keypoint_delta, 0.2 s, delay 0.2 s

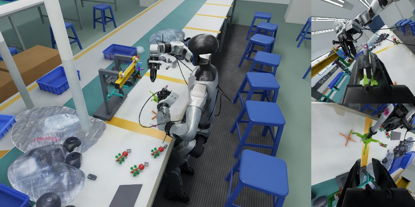R -16 661 1025, -6 84 -53, -25 -53 -81, 23. L 49 675 951, 8 -20 98, 76 64 8, 12. Camera 893, 0 63 78, 100 0 0

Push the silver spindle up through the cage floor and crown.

R554496496408487514453488499 L502499502445454493460478487
